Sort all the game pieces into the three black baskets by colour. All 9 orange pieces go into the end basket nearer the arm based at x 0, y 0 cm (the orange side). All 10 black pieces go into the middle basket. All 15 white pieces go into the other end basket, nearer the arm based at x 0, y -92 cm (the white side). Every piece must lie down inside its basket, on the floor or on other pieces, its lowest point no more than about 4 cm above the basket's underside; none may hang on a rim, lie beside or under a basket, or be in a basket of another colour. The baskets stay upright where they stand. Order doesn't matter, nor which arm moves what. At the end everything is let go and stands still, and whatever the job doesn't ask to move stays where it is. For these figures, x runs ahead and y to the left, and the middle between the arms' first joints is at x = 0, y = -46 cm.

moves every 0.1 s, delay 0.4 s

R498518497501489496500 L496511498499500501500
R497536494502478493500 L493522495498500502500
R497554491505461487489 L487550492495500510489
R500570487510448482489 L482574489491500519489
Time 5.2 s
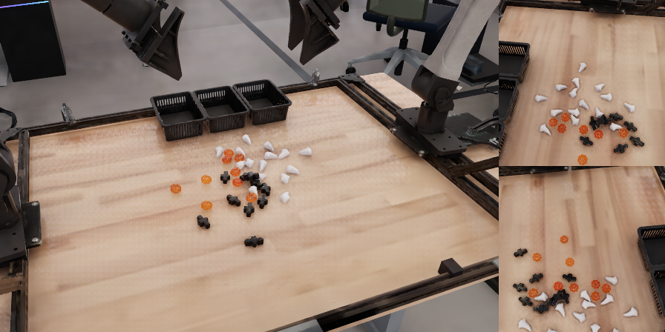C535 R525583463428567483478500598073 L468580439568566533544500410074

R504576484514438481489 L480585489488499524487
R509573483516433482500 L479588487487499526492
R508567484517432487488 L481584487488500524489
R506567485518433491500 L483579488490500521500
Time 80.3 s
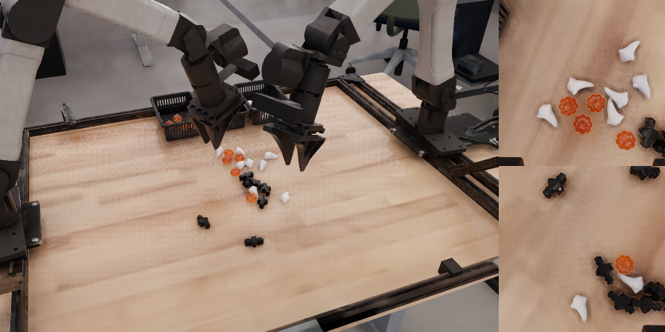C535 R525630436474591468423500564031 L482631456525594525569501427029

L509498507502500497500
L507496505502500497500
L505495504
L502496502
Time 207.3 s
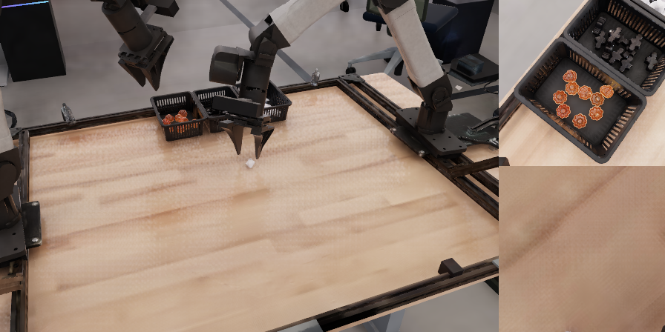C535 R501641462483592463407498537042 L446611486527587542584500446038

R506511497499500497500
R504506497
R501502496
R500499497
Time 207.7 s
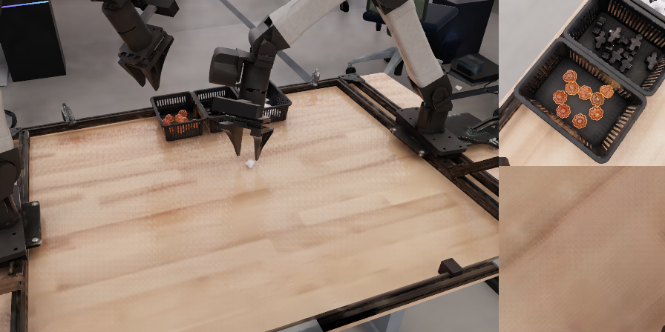C535 R501642462483592463407498537042 L446611486527587542584500446038

R499498497
R499499499
R499499500
hold
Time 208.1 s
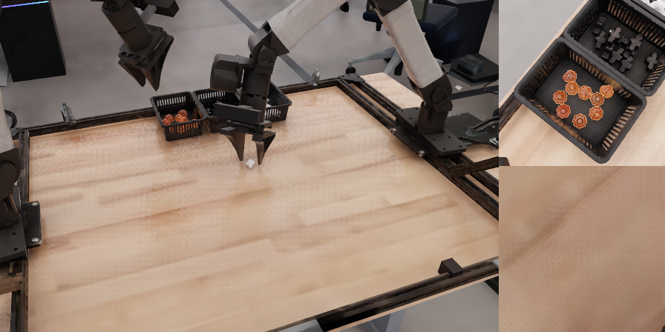C535 R503645462486592463407500537042 L446611486527587542584500446038

hold
R499499500500500500460
R499499500500500500460
R499499501500500500472
R499499501500500500486
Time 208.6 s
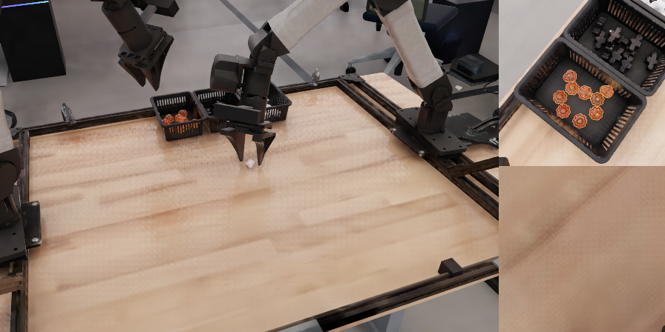C535 R503645461486592462407501537042 L446611486527587542584500446038

R499499501500500500486
R499499501500500500486
hold
hold
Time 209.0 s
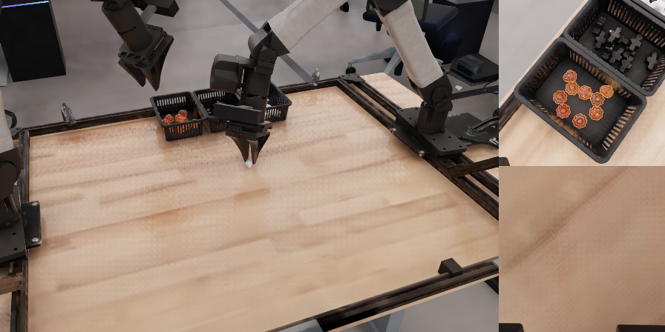C535 R503645461486591462407501537015 L446611486527587542584500446038

hold
hold
hold
hold
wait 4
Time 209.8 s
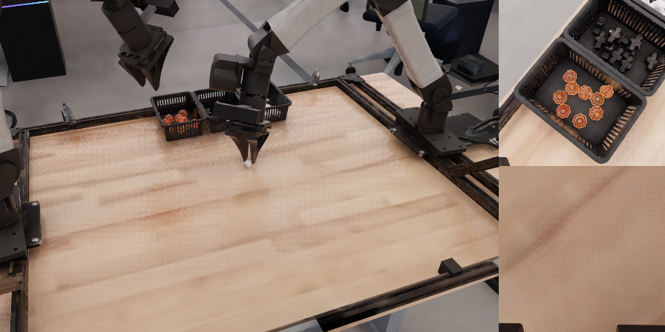C535 R502645461486591462407501537015 L446611486527587542584500446038

R498483501500500502490
R496466502500500504490
R498444509500500504490
R501424516500500505490
R505416539502509504490
R510419560504518502490
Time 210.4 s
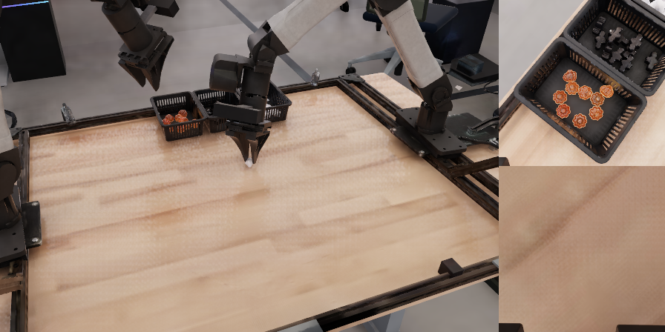C535 R503644461487592462407501537015 L446611486527587541584500446038

R517445580505526498490
R522470590506531495490
R524494593506534490490
R523505591506535489490
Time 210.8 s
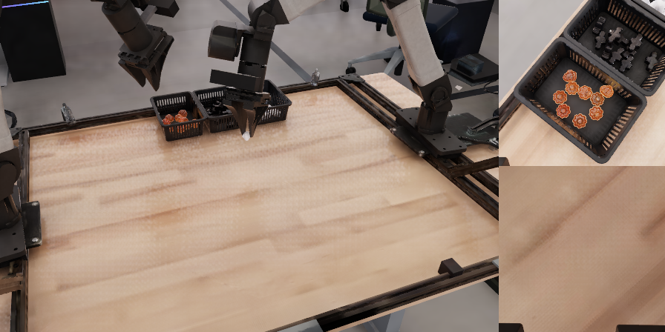C535 R501626467482591463409498541015 L446611486527587541584500446038

R518503589505535491490
R514503588505534492490
R508518582505530495490
R502532575505526497490
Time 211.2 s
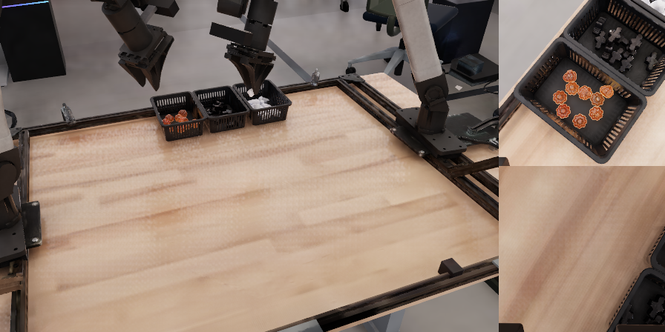C535 R505616496475593473426500568015 L446611486527587542584500446038

R503549547504517497490
R502558527503509497490
R499547509502504499490
R497535503
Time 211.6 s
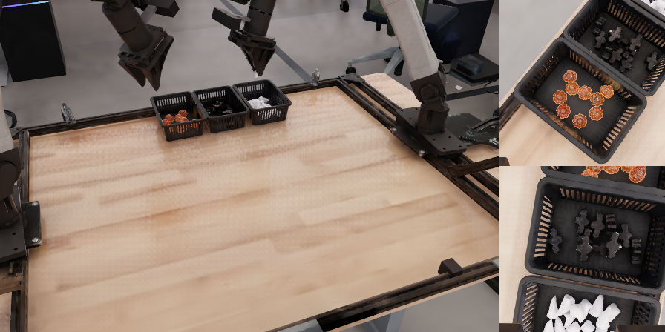C535 R509619524474595486454501589014 L446611486527587542584500446038

R495519505503501502514
R495509505503501502512
R497503503503501501511
R500500502
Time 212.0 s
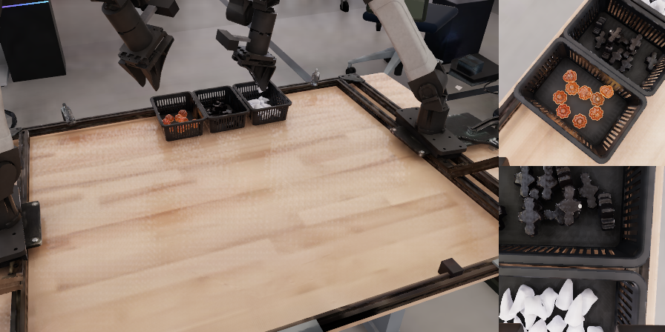C535 R511635532478597488464503593014 L446611486527587542584500446038

R500478503503501502500
R500456504504501503500
R509440497502509504500
R517429491500517506500
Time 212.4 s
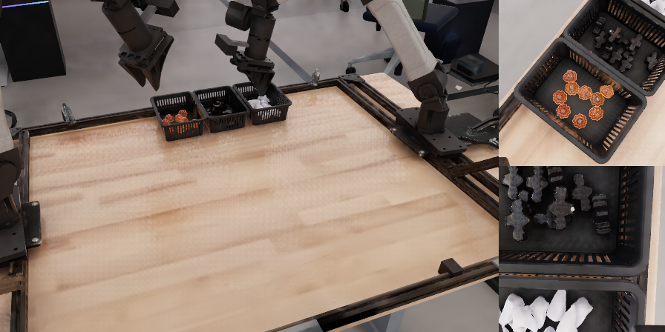C535 R510638533476596489464502593025 L446611486527587542584500446038

R531434479500534512509
R540448469499547517509
R548469462498554517511
R541478466501556518500
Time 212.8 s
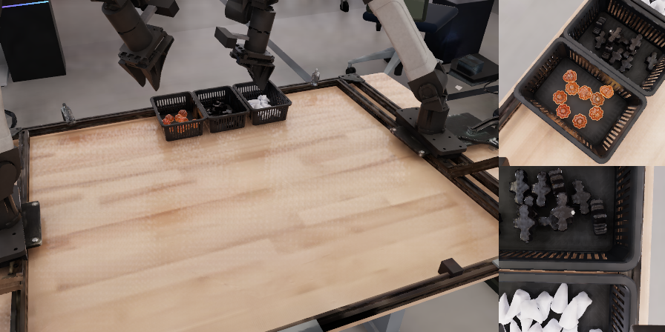C535 R510630533475596489467502594025 L446611486527587542584500446038

R521481476503544516505
R509482485504532514500
R498487498504521510500
R498494503503513507500
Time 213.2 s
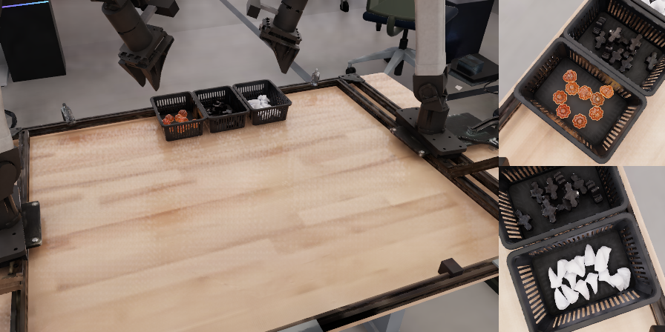C535 R526615521462593501507502600037 L446611486527587542584500446038

R500498504503508504500
R501499503503505503500
R502498502503503502500
R502497502502503502500
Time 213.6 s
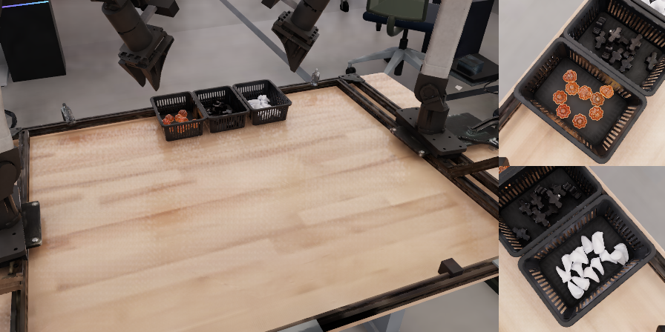C535 R530611514455588514535502594039 L446611486527587542584500446038

R502497501502502502500
R500497501
R500498500
hold
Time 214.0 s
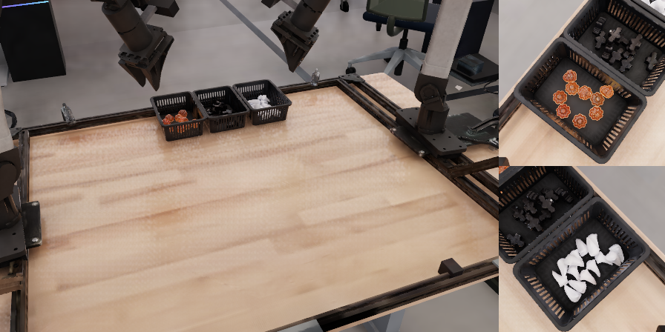C535 R530612515455588517539502592039 L446611486527587542584500446038

hold
hold
hold
hold
